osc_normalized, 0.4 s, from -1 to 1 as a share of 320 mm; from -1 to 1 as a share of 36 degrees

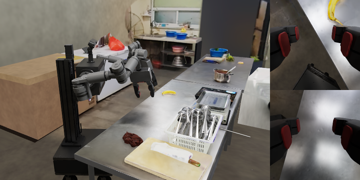R 547 -23 140, 22 37 -90, 96 -23 14, 106. L 616 370 122, 32 19 -93, 50 -87 0, 106. Base. Camera 507 -1978 900, -3 94 -34, 100 3 0

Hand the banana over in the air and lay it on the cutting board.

[0.000, 0.000, 0.000, 0.000, 0.000, 0.000, -1.00, 0.000, 0.000, 0.000, 0.000, 0.000, 0.000, -1.00, 0.059, -0.006, 0.022]
